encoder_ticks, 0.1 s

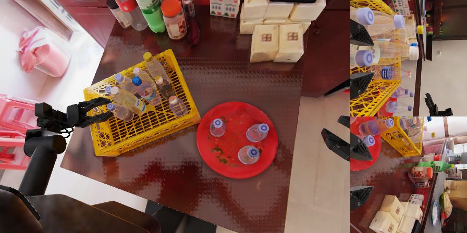R joints 42 -53 -37 -94 -44 -5 67, 349 -442 244, 59 71 -39, 77 -64 0, 46. L joints 27 19 25 -97 23 -14 -81, 291 258 166, 48 -87 -12, -87 -48 1, 47. Camera 195 -181 731, 19 27 -94, 25 -94 -22
2526,1450,1621,982,1553,1986,2810,46,2361,2264,2336,941,2312,1883,1125,47

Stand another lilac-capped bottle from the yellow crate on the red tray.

2526,1450,1621,982,1553,1986,2810,46,2352,2259,2326,941,2304,1881,1132,46
